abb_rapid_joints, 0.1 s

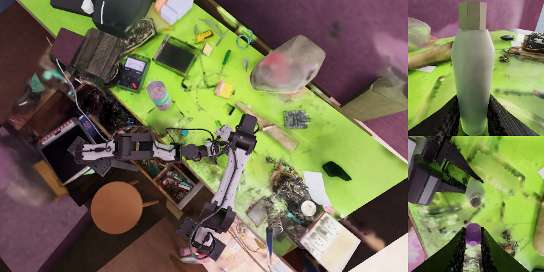R joints 14 117 111 -82 0 -64, 383 -209 444, 3 0 -100, 98 -21 2, 19. L joints -54 148 78 64 -9 0, 390 -180 330, 70 -70 -10, -71 -71 0, 29. Camera 198 -189 1506, 15 11 -98, 58 -82 0
T_ROB_R: MoveAbsJ [14.3,116.8,110.5,-81.9,0.4,-63.8], vmax, fine, tool0;
T_ROB_R: g_MoveTo 18.7;
T_ROB_L: MoveAbsJ [-54.0,147.6,78.4,63.5,-9.1,-0.1], vmax, fine, tool0;
T_ROB_L: g_MoveTo 28.9;

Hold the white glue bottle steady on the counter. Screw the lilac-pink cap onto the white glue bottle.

T_ROB_R: MoveAbsJ [16.3,120.3,118.9,-88.2,1.5,-75.3], vmax, fine, tool0;
T_ROB_R: g_MoveTo 0.0;
T_ROB_L: g_MoveTo 0.0;
